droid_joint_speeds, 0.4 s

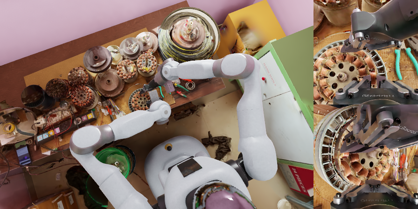R joints 27 70 -108 78 -17 24 4, 513 29 497, 6 65 -76, -2 76 65, 0. L joints -18 -71 87 -102 -145 -2 -62, 452 -22 495, 39 -5 -92, -14 -99 -1, 12. Camera 231 59 1735, 14 -7 -99, -44 -90 0

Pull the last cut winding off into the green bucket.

[0.00, 0.00, 0.00, 0.00, 0.00, 0.00, 0.00, 1.00, -0.25, 0.39, -0.07, -0.49, -0.07, 0.21, 0.05, 1.00]
